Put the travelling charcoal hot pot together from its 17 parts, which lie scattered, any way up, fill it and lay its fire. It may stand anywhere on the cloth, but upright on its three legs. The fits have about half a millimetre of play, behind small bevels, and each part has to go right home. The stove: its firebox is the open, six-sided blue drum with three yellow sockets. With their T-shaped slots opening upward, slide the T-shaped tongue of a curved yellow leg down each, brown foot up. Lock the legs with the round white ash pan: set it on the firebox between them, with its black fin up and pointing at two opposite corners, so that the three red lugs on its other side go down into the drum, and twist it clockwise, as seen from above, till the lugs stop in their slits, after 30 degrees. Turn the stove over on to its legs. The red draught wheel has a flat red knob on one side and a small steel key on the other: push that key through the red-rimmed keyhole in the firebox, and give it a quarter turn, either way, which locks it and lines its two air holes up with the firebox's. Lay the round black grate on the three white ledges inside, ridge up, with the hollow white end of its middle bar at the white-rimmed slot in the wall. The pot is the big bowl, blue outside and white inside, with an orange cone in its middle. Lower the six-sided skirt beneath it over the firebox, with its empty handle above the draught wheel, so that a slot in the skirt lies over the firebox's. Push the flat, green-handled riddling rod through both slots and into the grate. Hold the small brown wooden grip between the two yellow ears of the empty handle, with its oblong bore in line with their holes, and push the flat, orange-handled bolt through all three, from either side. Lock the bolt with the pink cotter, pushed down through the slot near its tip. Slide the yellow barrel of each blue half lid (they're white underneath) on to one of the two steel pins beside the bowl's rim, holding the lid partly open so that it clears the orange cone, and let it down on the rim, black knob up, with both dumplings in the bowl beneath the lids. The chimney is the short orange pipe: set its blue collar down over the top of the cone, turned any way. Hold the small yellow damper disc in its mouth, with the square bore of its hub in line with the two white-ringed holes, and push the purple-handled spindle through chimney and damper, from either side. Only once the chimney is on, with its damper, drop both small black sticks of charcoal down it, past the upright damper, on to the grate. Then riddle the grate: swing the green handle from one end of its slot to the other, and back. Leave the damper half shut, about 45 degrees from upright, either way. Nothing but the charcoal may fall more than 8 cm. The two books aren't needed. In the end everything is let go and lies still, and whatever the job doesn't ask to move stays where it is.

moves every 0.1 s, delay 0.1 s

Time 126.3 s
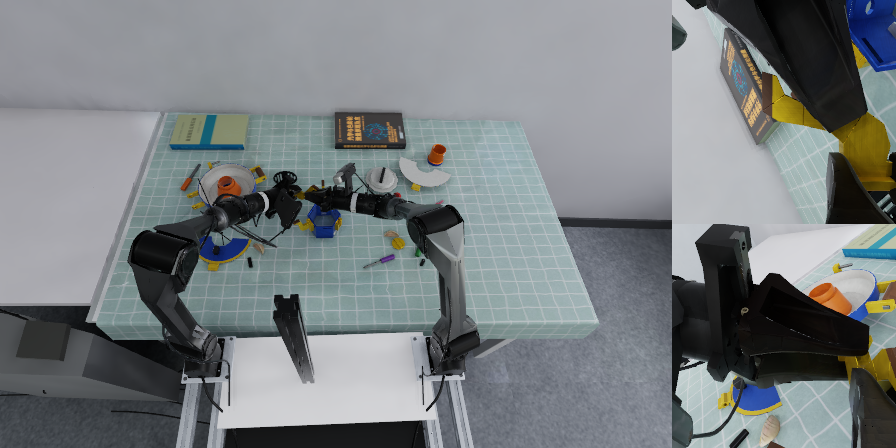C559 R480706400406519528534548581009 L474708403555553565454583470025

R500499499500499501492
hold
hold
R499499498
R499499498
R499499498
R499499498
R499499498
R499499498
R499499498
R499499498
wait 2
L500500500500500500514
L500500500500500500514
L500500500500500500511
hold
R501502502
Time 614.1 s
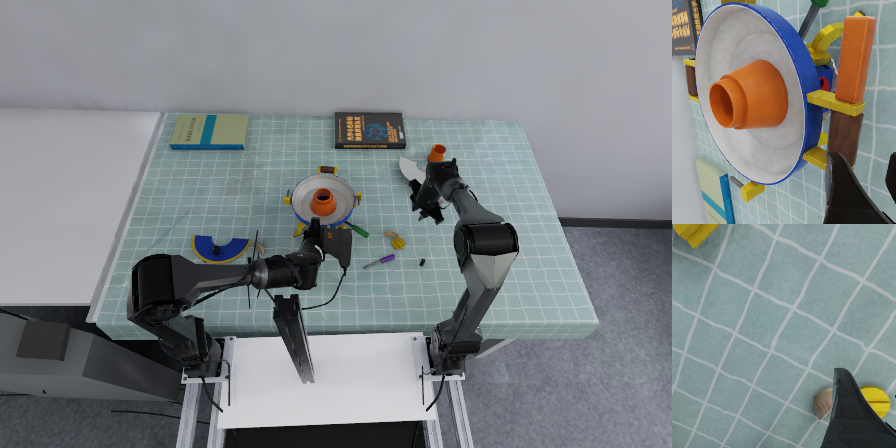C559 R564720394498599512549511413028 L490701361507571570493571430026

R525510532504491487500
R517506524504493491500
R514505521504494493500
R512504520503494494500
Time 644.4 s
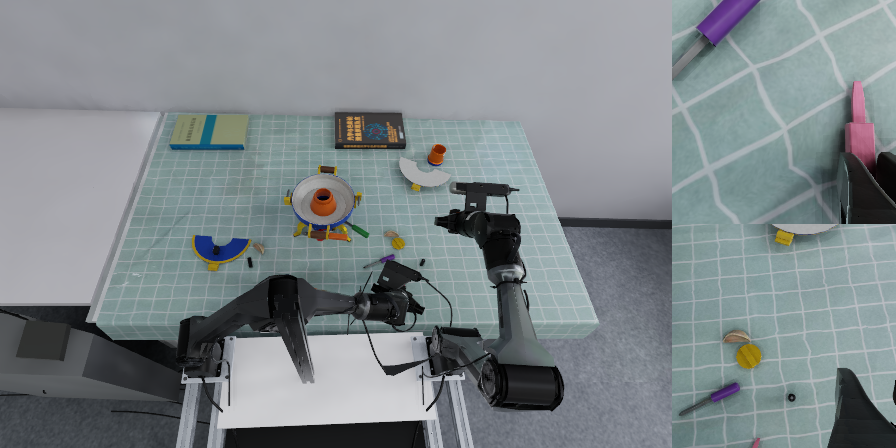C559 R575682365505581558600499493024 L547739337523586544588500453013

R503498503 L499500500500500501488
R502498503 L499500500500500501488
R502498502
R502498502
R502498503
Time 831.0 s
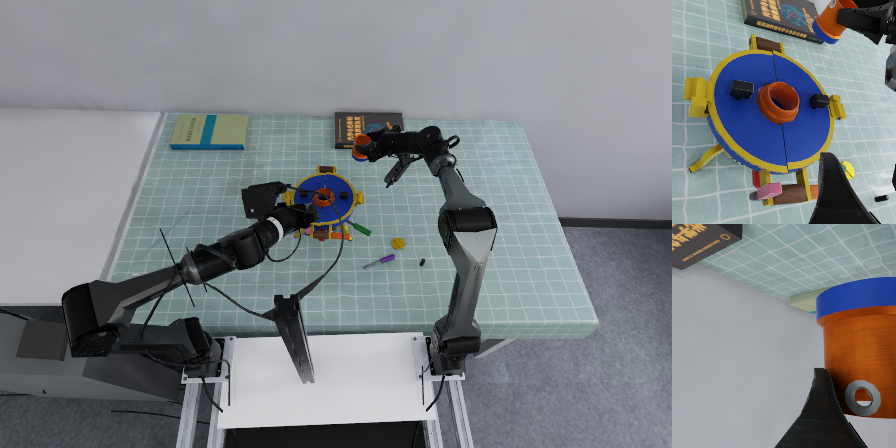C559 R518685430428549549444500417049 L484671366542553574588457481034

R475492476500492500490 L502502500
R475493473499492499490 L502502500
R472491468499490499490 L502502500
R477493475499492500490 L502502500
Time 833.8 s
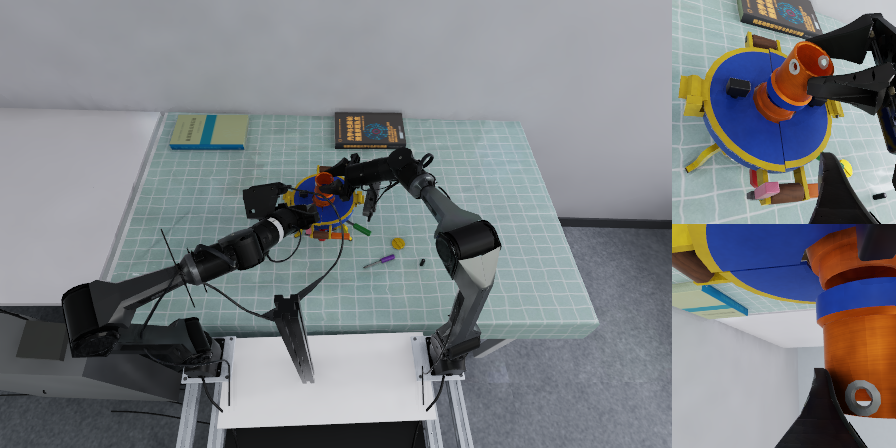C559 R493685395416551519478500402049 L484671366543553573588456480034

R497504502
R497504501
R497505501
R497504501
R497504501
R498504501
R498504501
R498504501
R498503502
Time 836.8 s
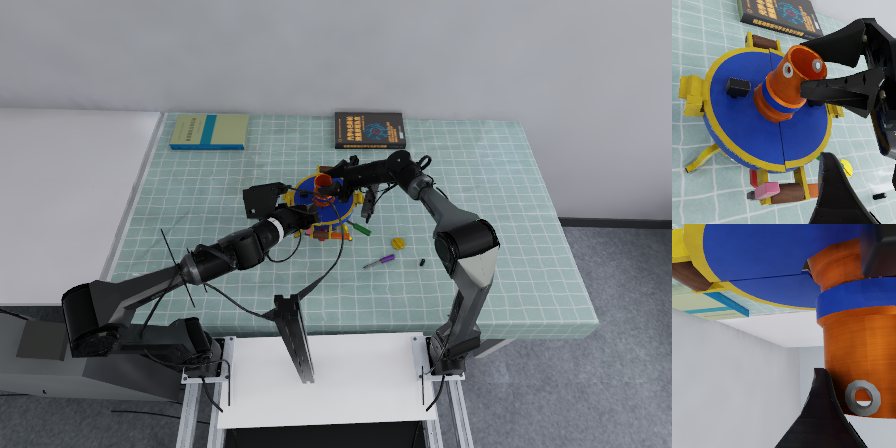C559 R492687395416550520477499403049 L484671366543553573588456480034

R501501502
R501502502
R501501501
R501502501
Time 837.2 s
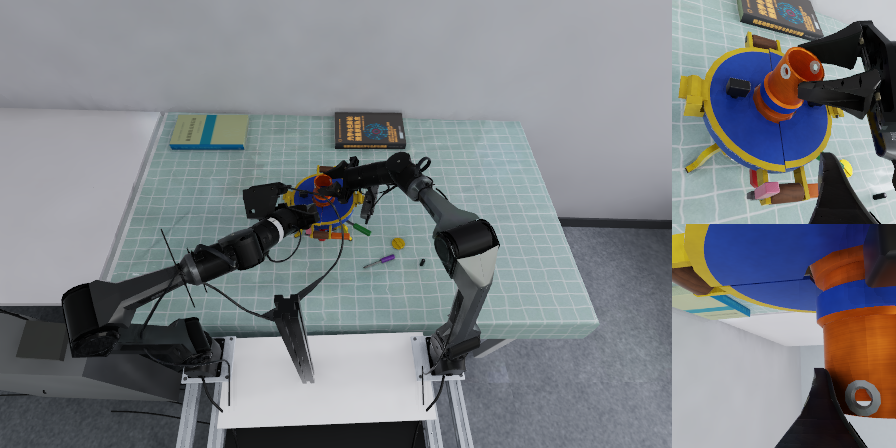C559 R492688396416549520477500403049 L484671366543553573588456480034

R501502501
R502501501
R501501501
R501501501
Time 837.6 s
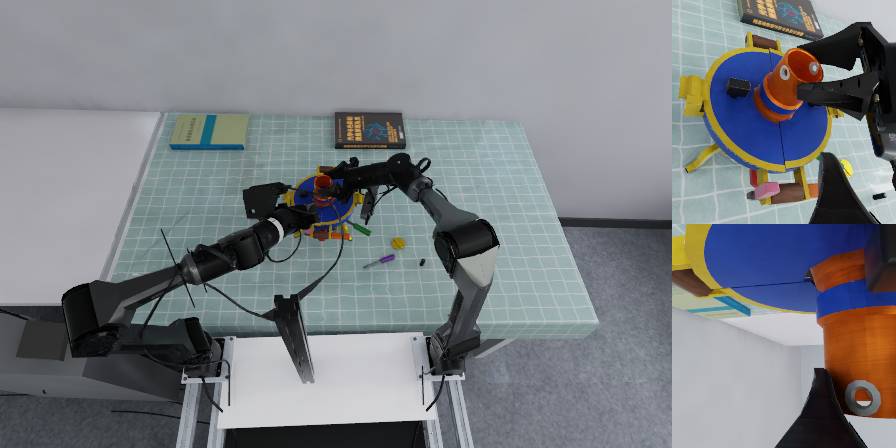C559 R492689396415549521477500403049 L484671366543553573588456480034

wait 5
R501502501
R501503500
R500504499
R498505499
R498504499
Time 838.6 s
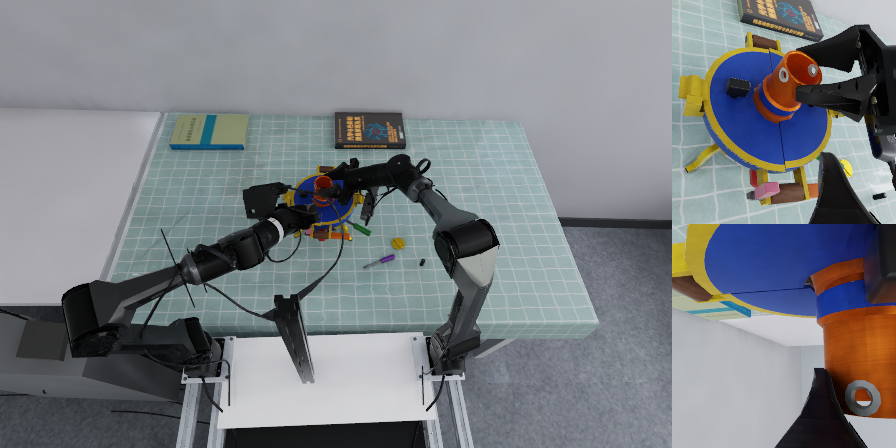C559 R492690396416549521476500403049 L484671366543553573588456480034

R499503499
R499502499
hold
hold
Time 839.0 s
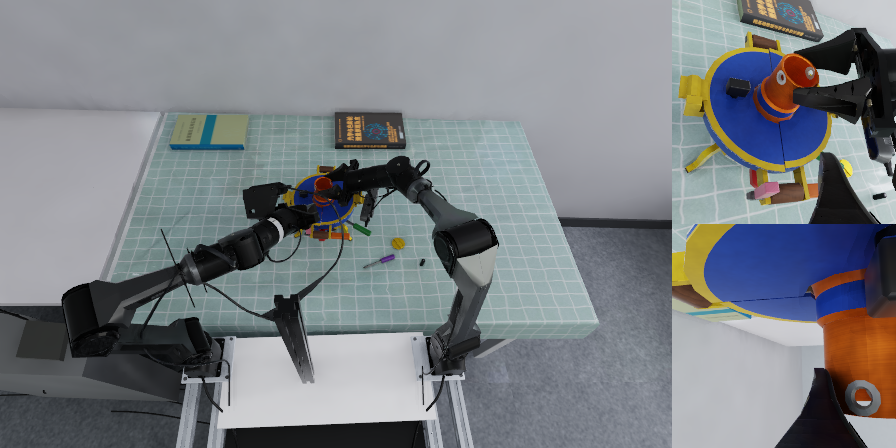C559 R492691396415549521476500403049 L484671366543553573588456480034

hold
hold
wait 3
R500501500499500499514
R500501500499500500512
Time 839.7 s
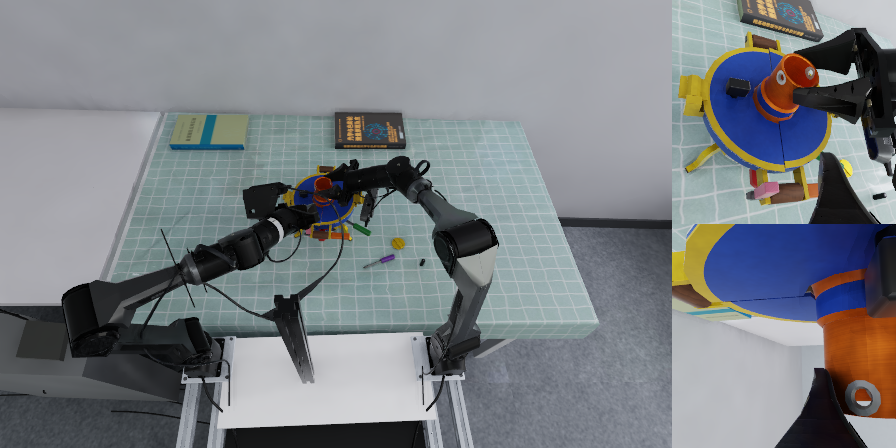C559 R492691396415549521476500403049 L484671366543553573588456480034

R500501500499500500509
R500501500
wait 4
R504498500
R507496500
R513493499
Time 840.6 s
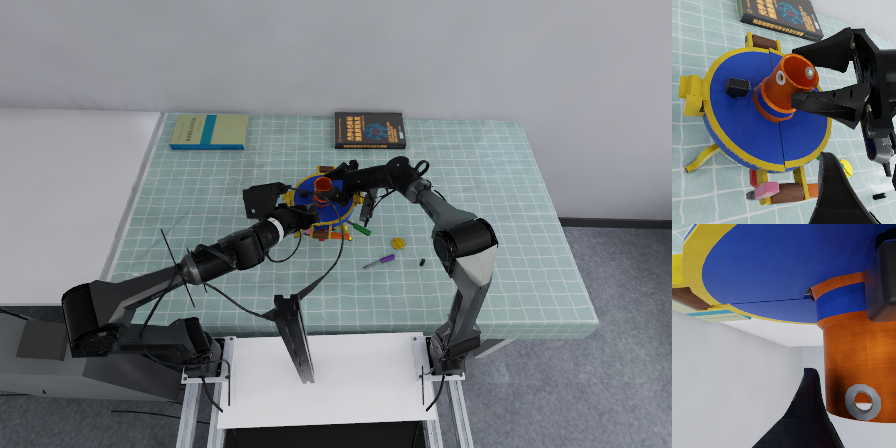C559 R492691396416549521476500403059 L484671366543553573588456480034

R517490497
R516489495
R514490493
R512492493
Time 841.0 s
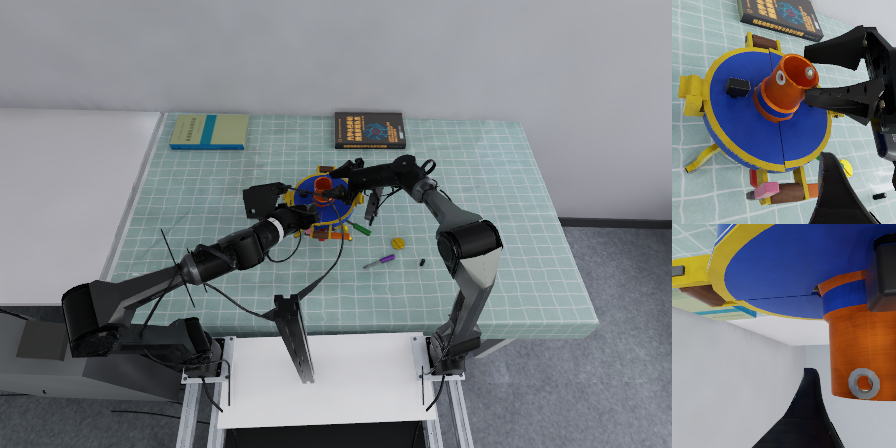C559 R496689396416549522475500403059 L484671366543553573588456480034

R512492493
R511492494
R510493494
R510493494
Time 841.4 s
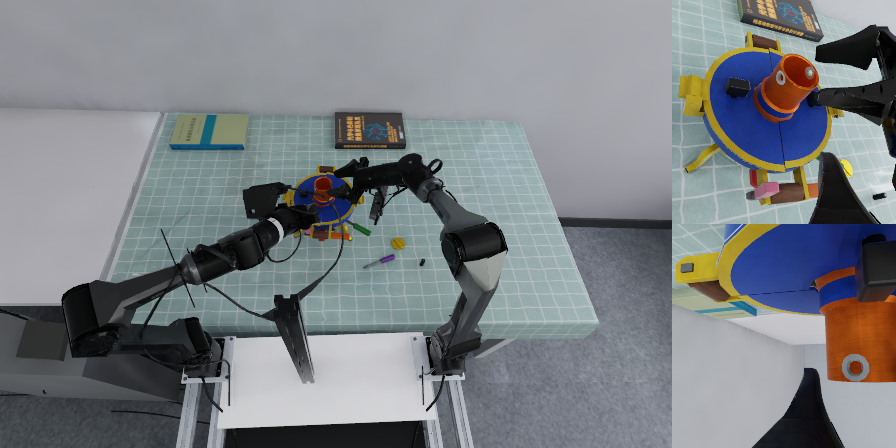C559 R498687395416549522475500403059 L484671366543553573588456480034

R510493493
R508495494
R506496495
R504497495
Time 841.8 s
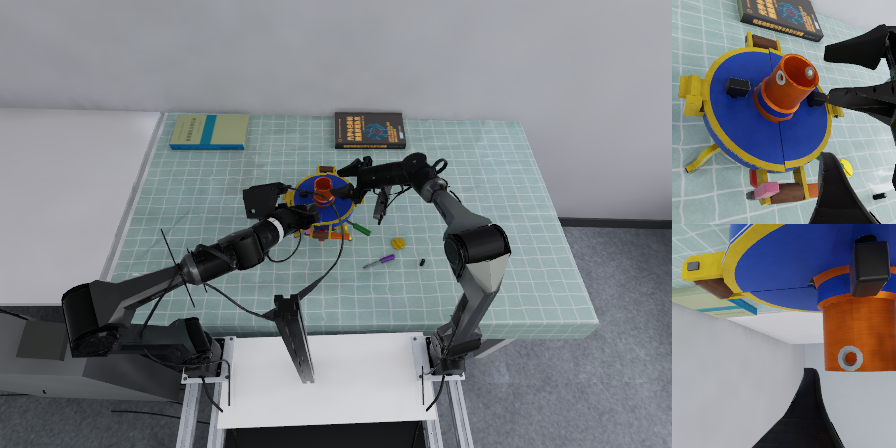C559 R500686395416549522475500403059 L484671366543553573588456480034

R503497495
R503497495
R503497495
R503497495
R503497496
R503497496
R502498496
R502498497
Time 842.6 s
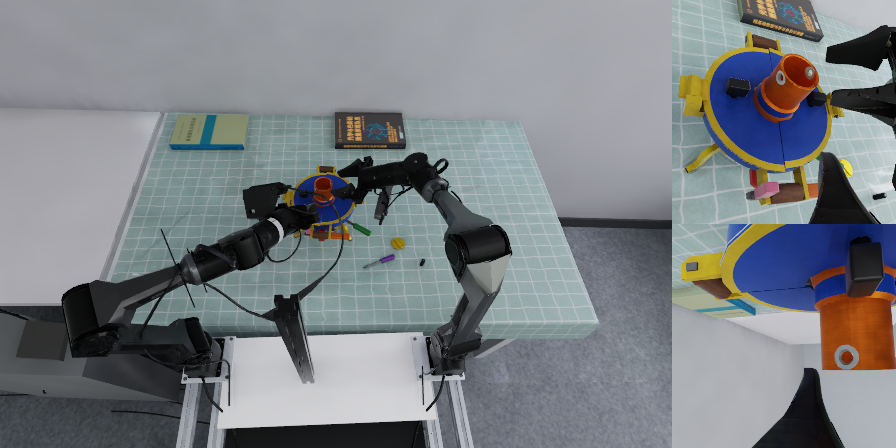C559 R501686394416549522475500403059 L484671366543553573588456480034

R502498497
R502498498
R502498498
R502498498
R502498498
R502498498
R501498498
R500498498
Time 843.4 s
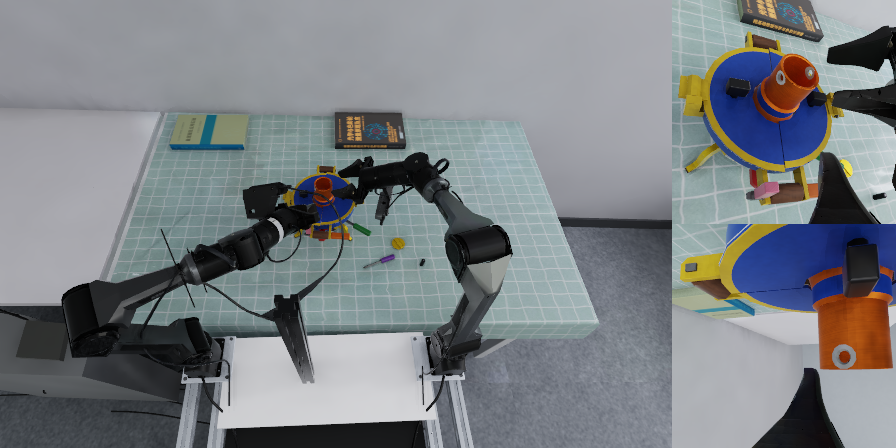C559 R501686394416549521476500403059 L484671366543553573588456480034

hold
hold
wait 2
R504503497501499498495
R507505495502497496495
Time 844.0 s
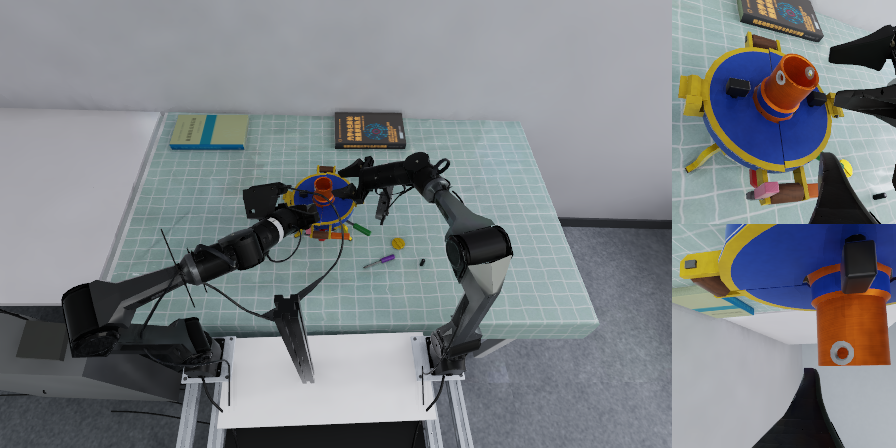C559 R501685394416549521476500403058 L484671366543553573588456480034

R517511489504494491500
R525516483505492488500
R531519479506490485500
R533520477506489485500
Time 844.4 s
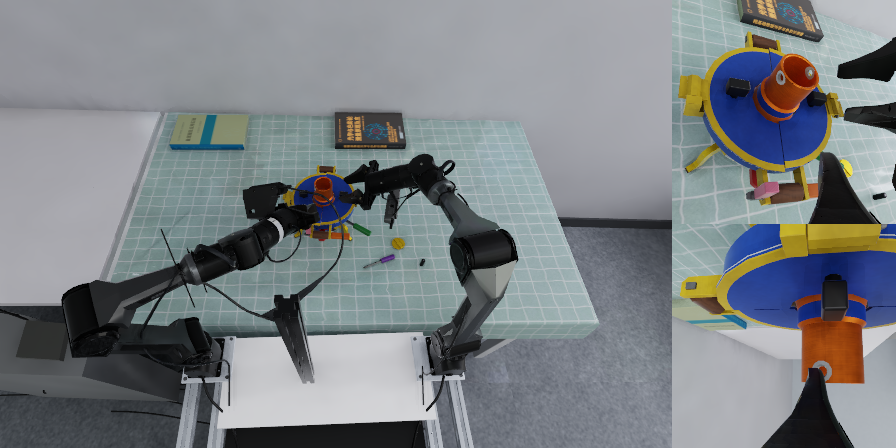C559 R507689389419556518482505402055 L484671366543553573588456480034

R528517481506490487500
R528517480505490487500
R530517479505490487500
R528516480504490488500
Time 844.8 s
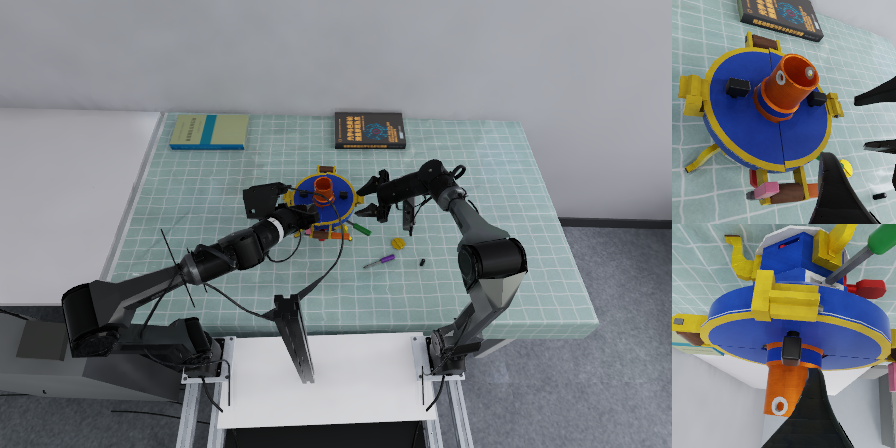C559 R517694382427567513494512401055 L484671366543553573588456480034

R529518481503489487500
R531520481503488486500
R526518484503489488500
R527522490502488487500
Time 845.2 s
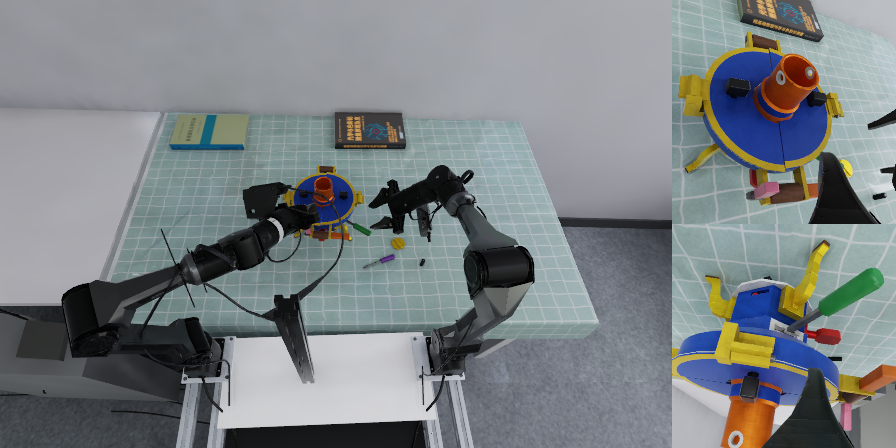C559 R526699375436577507507514401055 L484671366543553573588456480034

R528526495502486485500
R530532502502484483500
R529537508501483482500
R528535511500483483500
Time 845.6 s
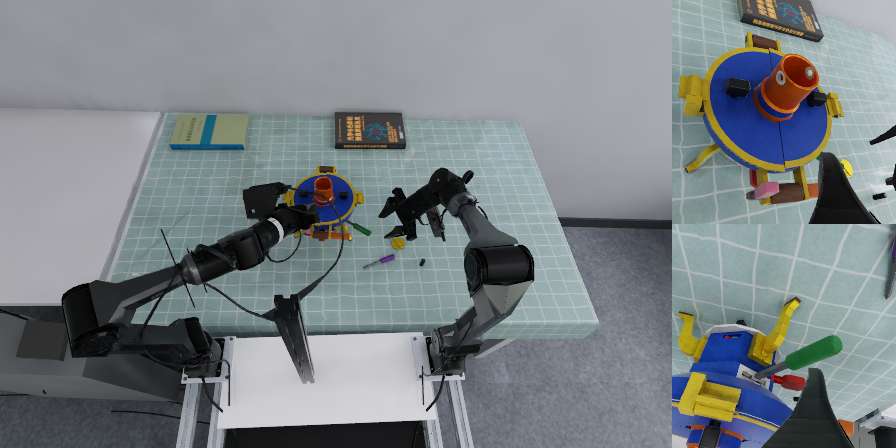C559 R535707373449586500523513404055 L484671366543553573588456480034

R525530511500484485500
R521524509500487488500
R518520508500489491500
R515516507500491493500
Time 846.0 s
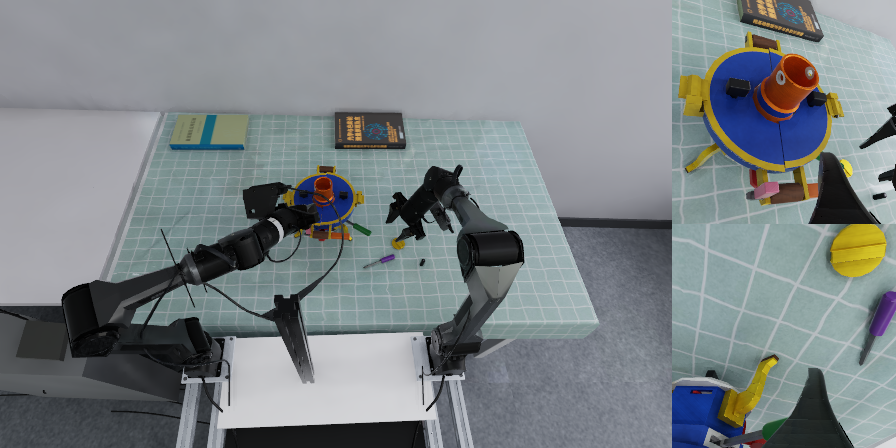C559 R543716376464593492540508409055 L484671366543553573588456480034

R513514506500492494500
R510512505500493495500
R509510505500494496500
R507508505500495496500
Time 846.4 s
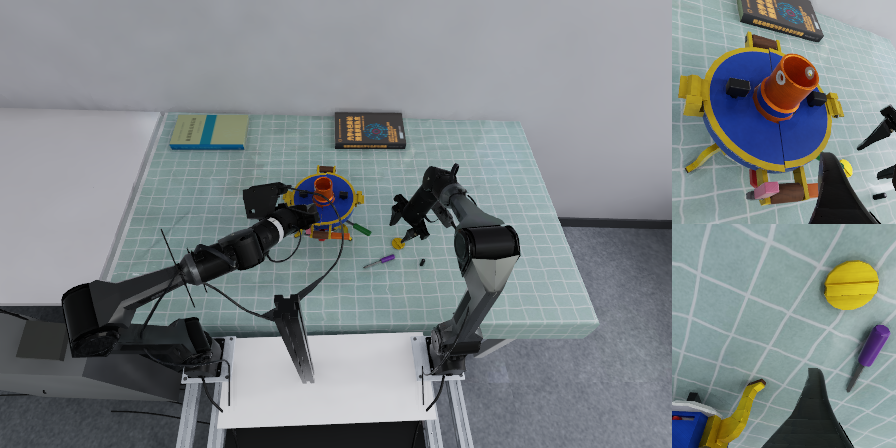C559 R547720377470595489547505412055 L484671366543553573588456480034

R507508505500495496500
R507509504499495497500
R506509504499494497500
R504507503500496498500
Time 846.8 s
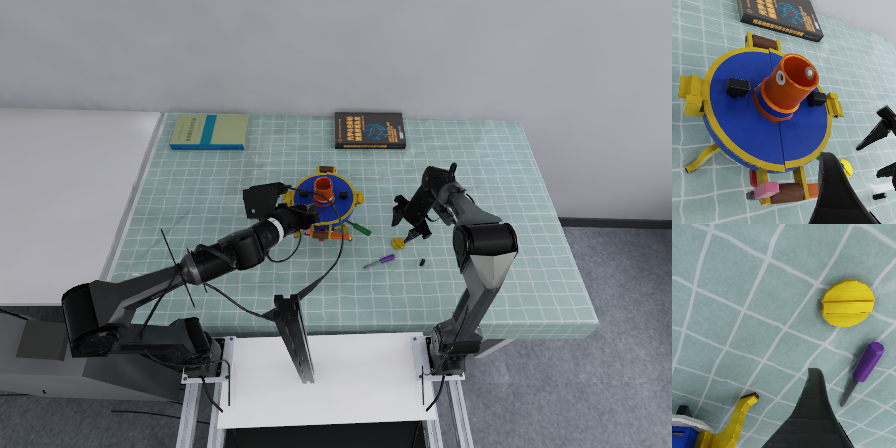C559 R549722378474596488550503413055 L484671366543553573588456480034

R503504503500497499500
R502503502
R501503502
R501503502
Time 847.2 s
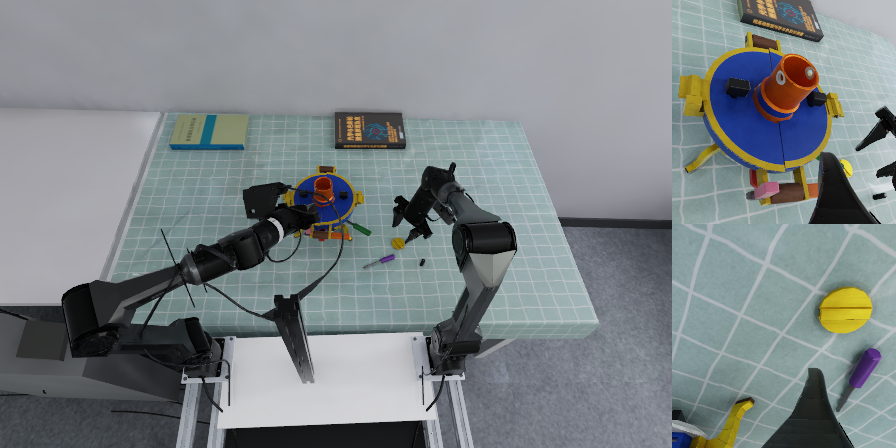C559 R549723378475596487552502414055 L484671366543553573588456480034

R501503502
R501503502
R501503502
R501503502
R501502502
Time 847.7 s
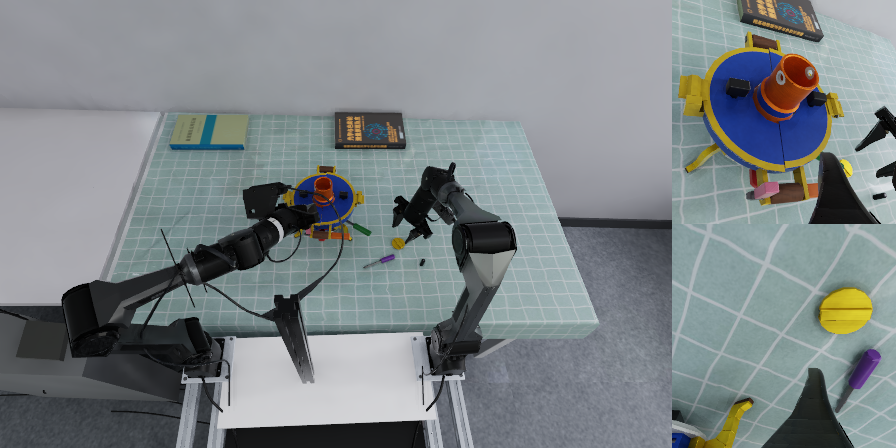C559 R549723378475596487552502415055 L484671366543553573588456480034

R501502502
R501502502
R501502502
R501504503
R502506503
R503511504
R504516505
R504521506
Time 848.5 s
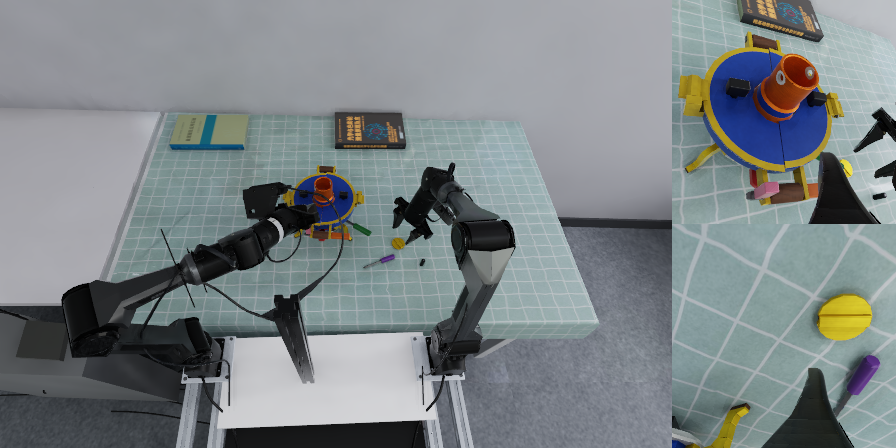C559 R550725378475596485553500415055 L484671366543553573588456480034

R504524505
R502517503
R499516502
R497515501
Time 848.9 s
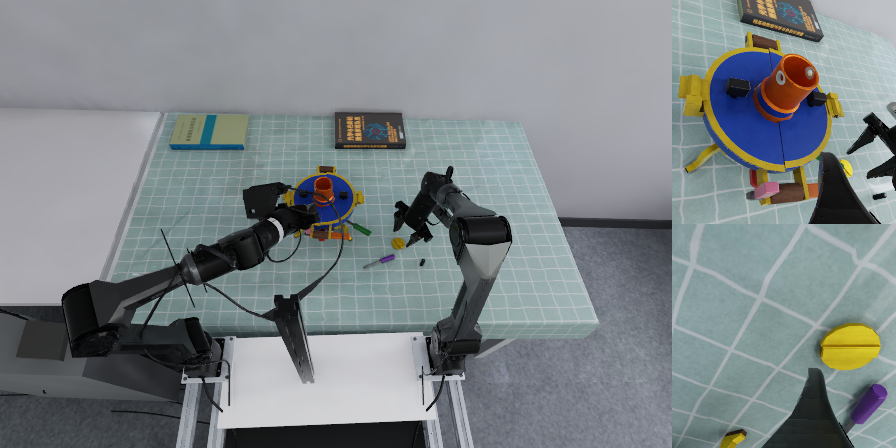C559 R552731379476596485554500416055 L484671366543553573588456480034

R496514500
R496513500
R495511500
R495511500
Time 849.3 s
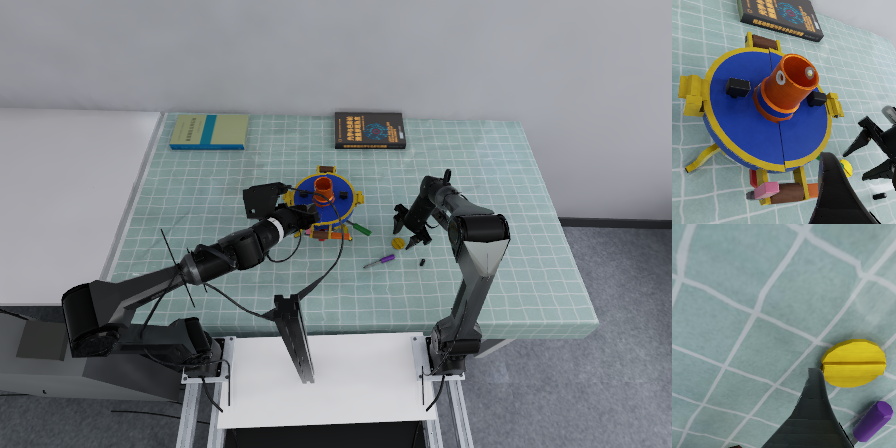C559 R552735379477596485553500415055 L484671366543553573588456480034

R495509499
R494509499
R493509499
R494508499
